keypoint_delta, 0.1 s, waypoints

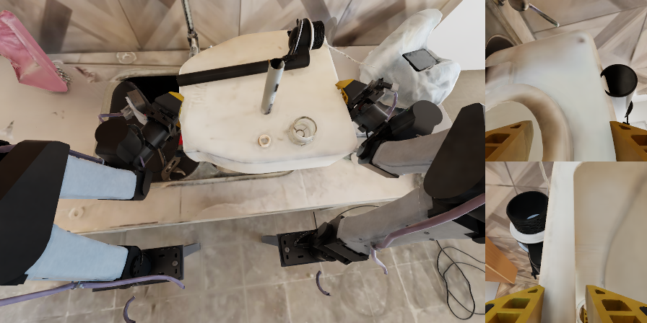R 263 384 347, -66 -3 75, 4 100 7, 25. L -137 422 313, 48 4 88, 21 -98 -7, 51. Camera 555, 5 93 35, 100 -6 0

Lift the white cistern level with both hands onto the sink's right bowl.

R501525499497530499493480492 L506520504500507499504499496
